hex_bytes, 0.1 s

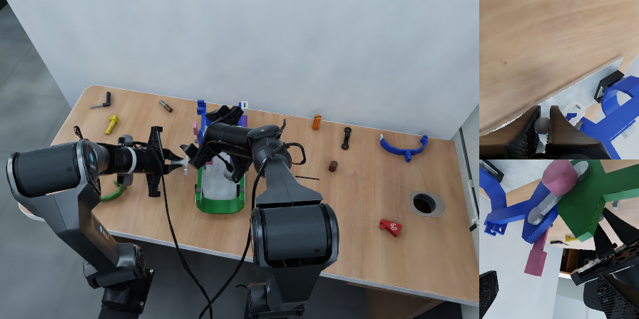R -87 644 517, -62 55 56, -57 18 -80, 90. L -152 755 515, 57 69 45, 2 -55 83, 11. Camera 807, 1 82 57, 100 -1 0

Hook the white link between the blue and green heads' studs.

8008008008008008000207F680880F7F77F87F7FFF
